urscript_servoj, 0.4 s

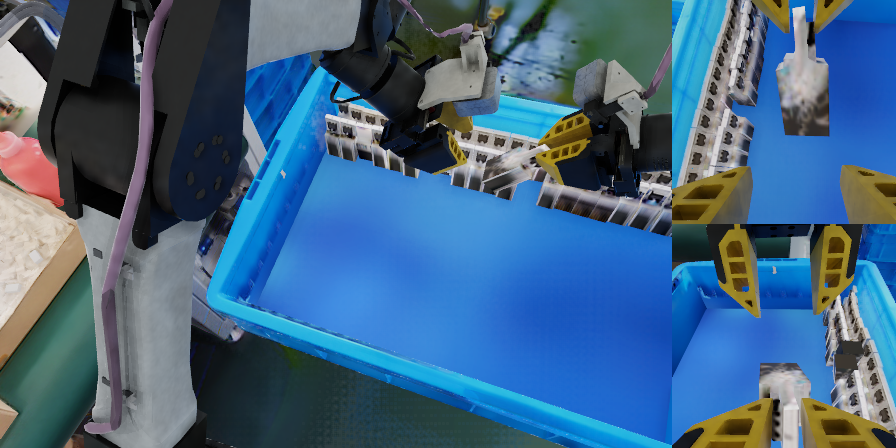R joints 4 131 86 -35 -65 -77, 422 -51 237, 1 91 -42, 100 -2 -3, 14. L joints -9 129 92 -44 43 75, 424 47 228, 0 -69 -72, -100 -3 2, 46. Camera 56 14 745, 40 25 -88, 28 -95 -14
servoj([0.0665, 2.2927, 1.4971, -0.6040, -1.1357, -1.3471]) # right
rq_move(218) # right
servoj([-0.1633, 2.2481, 1.6047, -0.7678, 0.7545, 1.3047]) # left
rq_move(132) # left

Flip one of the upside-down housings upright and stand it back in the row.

servoj([0.0992, 2.2896, 1.6331, -0.7245, -0.8608, -1.3256]) # right
rq_move(255) # right
servoj([-0.0210, 2.2278, 1.6700, -1.0149, 0.7742, 1.5408]) # left
